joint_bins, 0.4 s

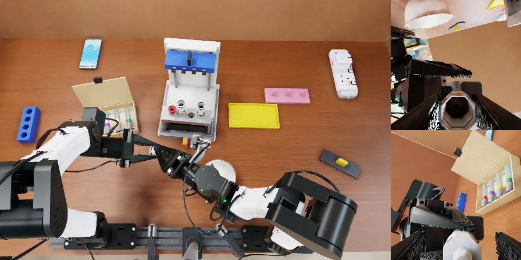R joints 62 89 18 64 12 70, 218 73 171, 65 75 -10, 21 -31 -93, 56. L joints 2 88 41 -49 75 -71, 219 100 160, 3 -97 -26, 97 -4 24, 25. Camera -44 -21 886, 41 1 -91, 1 -100 0

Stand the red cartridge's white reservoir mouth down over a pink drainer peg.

128 128 128 128 127 128 149 128 128 128 128 128 128 0
